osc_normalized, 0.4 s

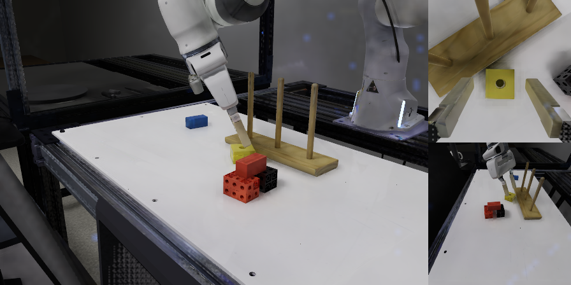R 490 -49 64, -37 22 -90, 52 85 0, 76. Camera 1068 589 352, -58 -74 -34, -79 62 0

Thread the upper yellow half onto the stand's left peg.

[0.000, -0.003, -0.027, 0.000, 0.000, 0.000, -0.98]
